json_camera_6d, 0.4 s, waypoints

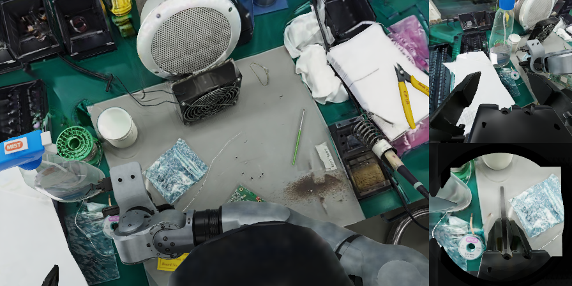R -137 97 702, -15 -25 96, 97 -23 10, 8. L -256 172 502, 6 -64 77, 100 4 -5, 82. Camera 714, 0 -26 -96
{"right": {"position": [-0.137, 0.097, 0.702], "rotation": [-0.193, -0.940, -0.280, 0.969, -0.228, 0.096], "gripper": 0.008}, "left": {"position": [-0.256, 0.172, 0.502], "rotation": [0.000, -0.769, -0.639, 0.998, 0.040, -0.048], "gripper": 0.082}}

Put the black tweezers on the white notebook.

{"right": {"position": [-0.137, 0.086, 0.661], "rotation": [-0.205, -0.937, -0.282, 0.967, -0.238, 0.089], "gripper": 0.000}, "left": {"position": [-0.257, 0.172, 0.502], "rotation": [0.000, -0.769, -0.639, 0.998, 0.040, -0.048], "gripper": 0.082}}
